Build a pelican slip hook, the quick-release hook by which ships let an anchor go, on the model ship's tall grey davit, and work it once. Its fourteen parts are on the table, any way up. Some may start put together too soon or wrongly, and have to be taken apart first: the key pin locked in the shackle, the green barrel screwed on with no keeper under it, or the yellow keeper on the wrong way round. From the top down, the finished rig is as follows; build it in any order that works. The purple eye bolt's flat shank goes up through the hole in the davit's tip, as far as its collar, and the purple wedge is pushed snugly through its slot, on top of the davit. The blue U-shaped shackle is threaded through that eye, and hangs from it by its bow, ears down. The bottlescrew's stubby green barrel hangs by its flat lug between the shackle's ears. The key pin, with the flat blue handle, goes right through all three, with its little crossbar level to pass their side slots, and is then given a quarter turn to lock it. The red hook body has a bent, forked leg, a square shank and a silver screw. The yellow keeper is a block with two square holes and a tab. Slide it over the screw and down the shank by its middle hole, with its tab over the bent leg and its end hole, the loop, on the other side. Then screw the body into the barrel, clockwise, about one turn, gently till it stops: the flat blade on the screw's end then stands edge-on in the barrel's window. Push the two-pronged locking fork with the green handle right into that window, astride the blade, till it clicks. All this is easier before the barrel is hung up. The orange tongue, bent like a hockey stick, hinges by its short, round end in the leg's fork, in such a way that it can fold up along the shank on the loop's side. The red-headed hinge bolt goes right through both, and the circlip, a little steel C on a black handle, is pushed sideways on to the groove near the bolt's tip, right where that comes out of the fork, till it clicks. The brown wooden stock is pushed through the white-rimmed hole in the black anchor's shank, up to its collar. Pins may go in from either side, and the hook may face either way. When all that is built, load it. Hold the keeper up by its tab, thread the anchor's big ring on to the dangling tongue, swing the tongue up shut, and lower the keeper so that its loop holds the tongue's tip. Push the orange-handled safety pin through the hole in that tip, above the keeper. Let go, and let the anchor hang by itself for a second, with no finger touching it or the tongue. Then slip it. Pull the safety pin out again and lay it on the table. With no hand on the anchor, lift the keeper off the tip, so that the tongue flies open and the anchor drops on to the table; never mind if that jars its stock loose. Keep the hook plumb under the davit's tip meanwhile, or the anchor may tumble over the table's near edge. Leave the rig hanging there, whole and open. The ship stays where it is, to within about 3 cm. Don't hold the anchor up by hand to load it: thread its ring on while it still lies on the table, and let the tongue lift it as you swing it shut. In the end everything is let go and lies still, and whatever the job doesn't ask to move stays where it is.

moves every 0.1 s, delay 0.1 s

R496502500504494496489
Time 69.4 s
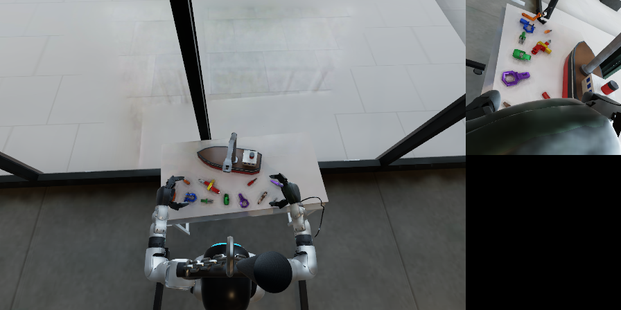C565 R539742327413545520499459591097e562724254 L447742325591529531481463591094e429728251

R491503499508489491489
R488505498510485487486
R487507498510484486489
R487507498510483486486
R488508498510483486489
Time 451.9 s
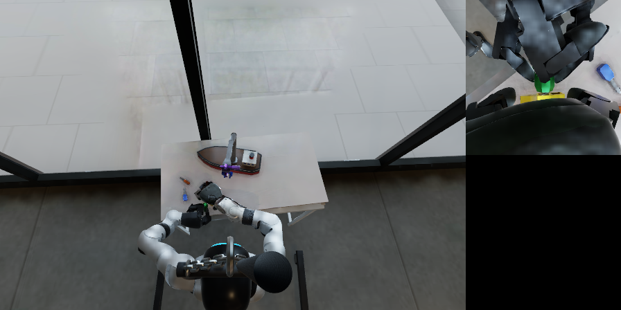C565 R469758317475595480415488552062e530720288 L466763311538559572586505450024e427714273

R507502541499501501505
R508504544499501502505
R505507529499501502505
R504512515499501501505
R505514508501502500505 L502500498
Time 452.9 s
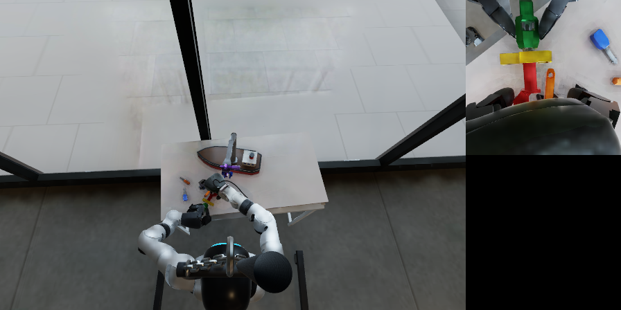C565 R472765329473594478416488553065e526718290 L466763311539559571586505449024e427714273

R501497484 L499501502
R503498487
R503498488
R504499489
R503498489
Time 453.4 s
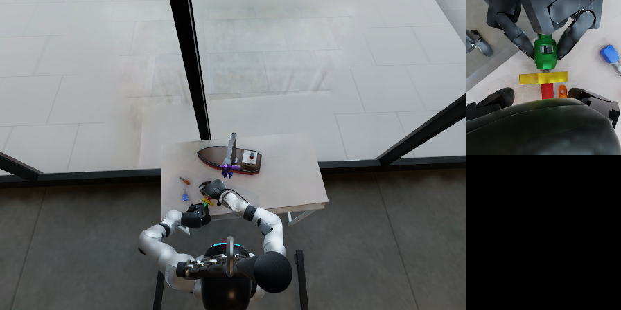C565 R473764321473594478416488553065e532720288 L466763311538559572586505450024e427715273

R504498489
R503499492
R502501496
R496503501
R492504504
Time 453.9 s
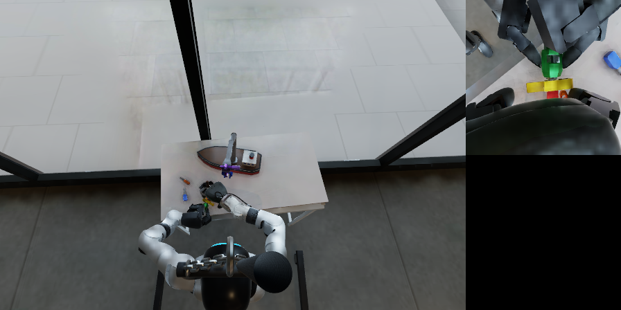C565 R474763319472594479416487553065e534721287 L466763311538559571586505449024e427715273

R491505506
R495502506
R498500502
R497499496
R496498494
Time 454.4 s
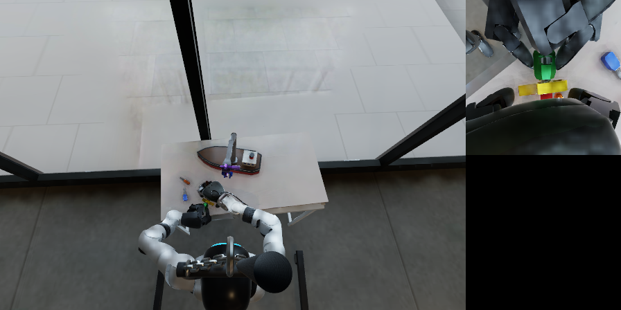C565 R471764320474594479416488553065e531721287 L466764311538559571586505450024e427715273

R495499493
R496499493
R497500495
R498500497501499500495
R499500499501499500495
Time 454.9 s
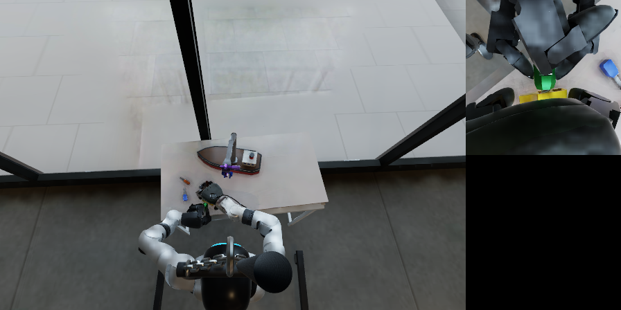C565 R470764317473594479416488553065e531722287 L466764311538559571586505450024e427715273

hold
hold
hold
hold
R500500500500500500460
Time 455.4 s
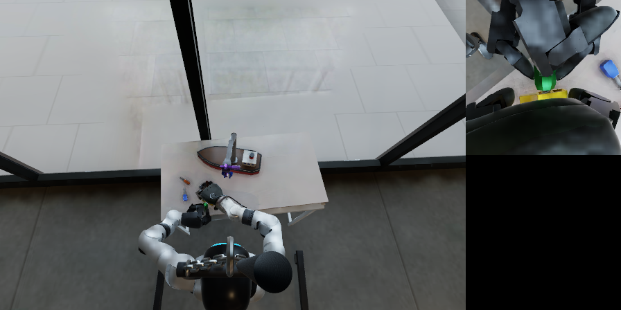C565 R470764317474594479416488553065e531722287 L466763311538559571586505450024e427715273

R500500500500500500460
R500501499499500499460
R500501499499500499460
R500500499499500499460
hold
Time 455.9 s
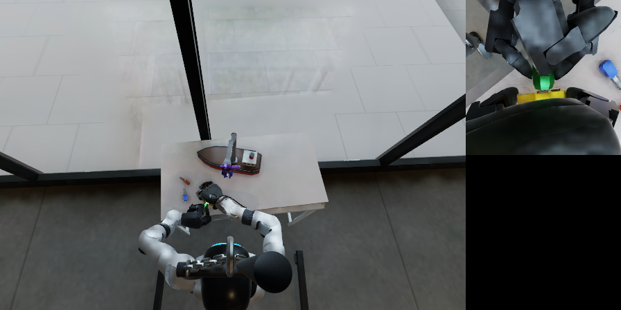C565 R469764317474594479416488553055e531722287 L466763311538559571586505449024e427715273

hold
hold
hold
R501500502
R502500503
R503501505
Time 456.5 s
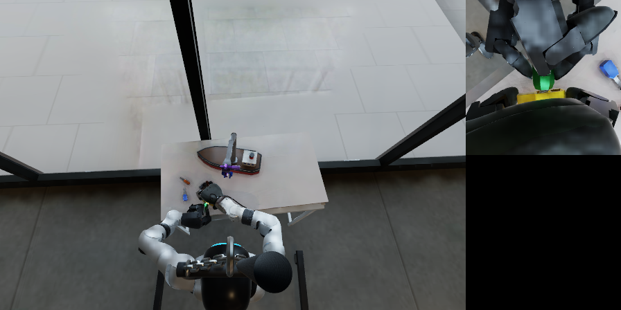C565 R469764317474594479416489553055e531722287 L466763311538559571586505449024e427715273

R503501506
R504501507
R504500508
R506500510
R507501512
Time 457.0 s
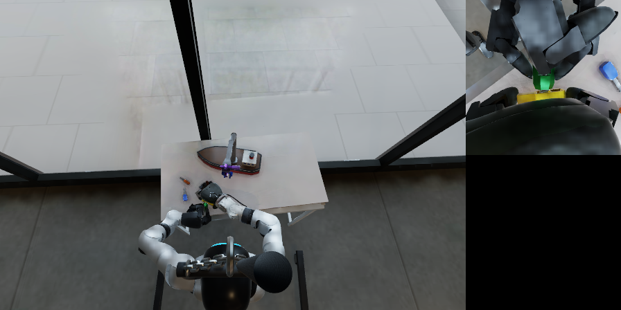C565 R469764318474594477414489550055e530721287 L466763311538559572587505450024e427715273

R507501510
R509501512502503500490
R510501514502504500490
R510501514502504499490
R511501516501504499490
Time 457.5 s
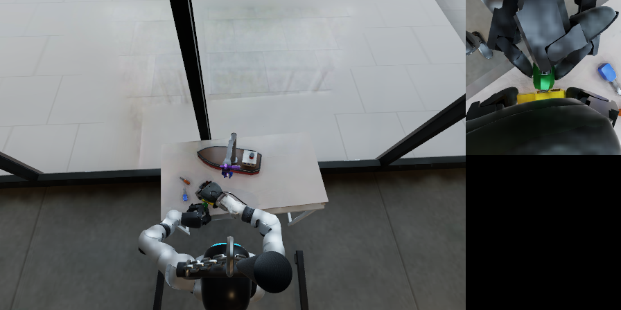C565 R469764318473593476413487548055e530721288 L466763312537559572587506451024e427715273

R512501518502505499490
R500500500500500500490 L501500498
R500500500500500500490 L501500497
R502501502 L501500497
R502501503 L501500498
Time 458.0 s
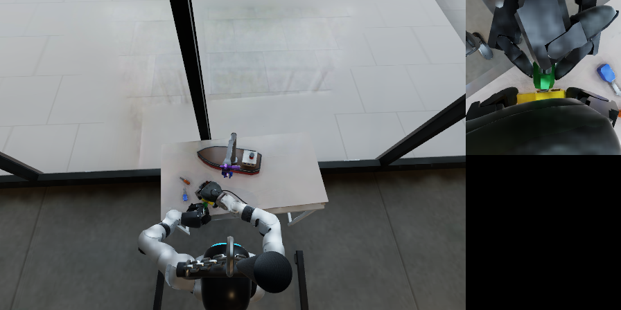C565 R469764318473593475413488547055e530721288 L465763312537559572587506451024e427714273

R503501504
R503501504
R503501504
R505501505501504499490
R506500506502505498490
R507500506503507498490
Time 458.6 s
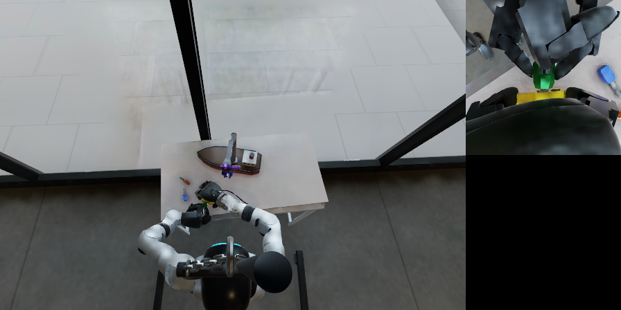C565 R469764318473593474413488547055e530721288 L465763312537559572587506451024e427714273

R508500507503507498490
R509500510503506498490
R509501511502504499490
R508501510502503499490
R509500512502502499490
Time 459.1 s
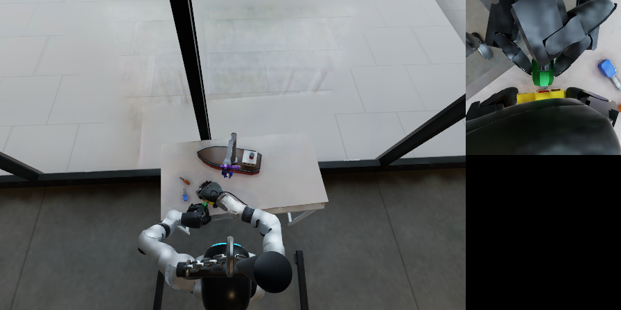C565 R469764319473593477414488550055e530721288 L465763311537559572587505450024e427714273

R510500514502503499490
R510501514502504498490
R512501516502505498490
R513501518502505498490
R513501517502506498490
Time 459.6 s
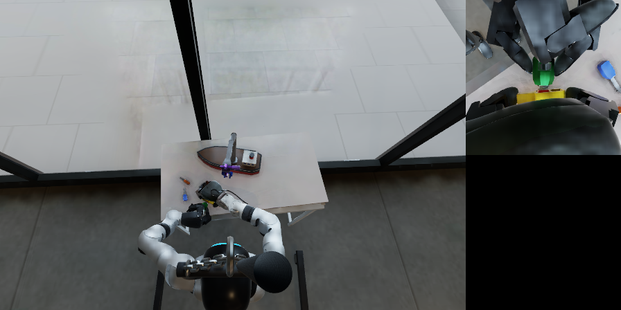C565 R469764319473593475413487547055e530720288 L465763312537559572587505451024e427714273

R514501519502506498490
R516501521503507498490
R500500500500500500490
R500500500500500500490
hold
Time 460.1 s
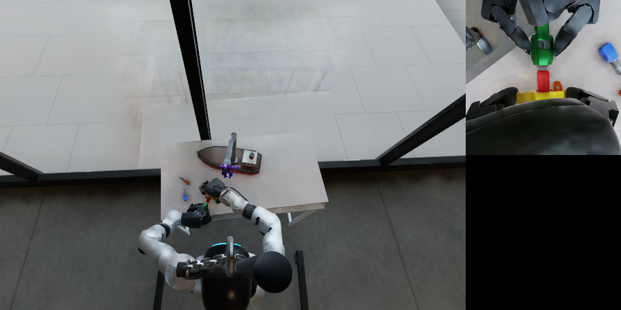C565 R472764324474594478415488552055e530720289 L466763311538559572587505450024e427714273

hold
hold
R500500501500500500520
R500500501500500500520
R500500500500500500516
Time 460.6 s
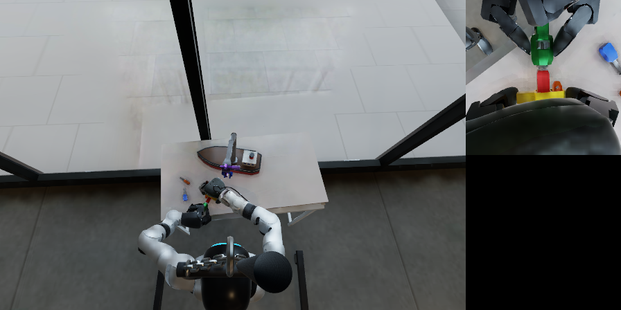C565 R473765324474594478415489552057e530720289 L466763311538559572587505450024e427714273

R499499500500500500510
R499499499500500500508
R500499500500500500506
R499499499500499501506
R500500500500500501505
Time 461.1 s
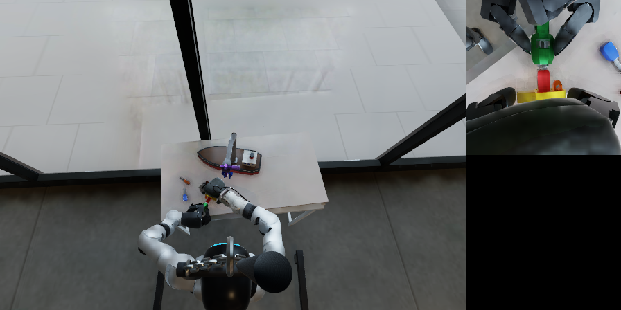C565 R472765324474594478415489552062e530720289 L466763311538559572587505450024e427714273

R500500501501500500505
R501500501501501500505
R501500501500501500505
R500500500500500500505
R500500500500500500505
